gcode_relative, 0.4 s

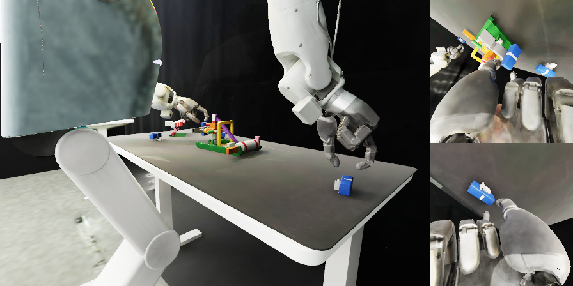R 408 -502 55, 0 -1 -100, -27 96 0, 33, tips -38 -75 203, -34 -112 202, -18 -75 101, 2 -78 93, 20 -85 82. L 471 142 103, 14 -64 -75, 98 20 1, 36, tips -49 78 197, -48 123 198, -21 77 100, 0 79 94, 18 86 83. Camera -139 -683 200, 63 75 -19, 77 -64 0

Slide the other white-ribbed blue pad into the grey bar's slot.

T1 G91 G1 X-1.0 Y-2.6 Z-0.8 A0.0 B0.0 C-0.7 S35.2
T2 G91 G1 X0.0 Y0.0 Z0.0 A0.0 B0.0 C0.0 S38.7
